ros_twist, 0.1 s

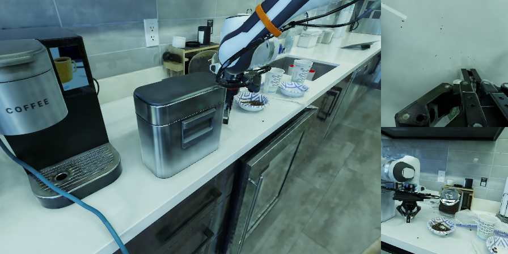R 597 142 13, -2 -1 -100, -68 73 1, 8. Camera 85 572 401, 74 -40 -54, -47 -88 2

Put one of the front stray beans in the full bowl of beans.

twist: {linear: {x: -0.010, y: -0.003, z: 0.062}, angular: {x: 0.00, y: 0.00, z: 0.00}}
gripper: {position: 0.000}
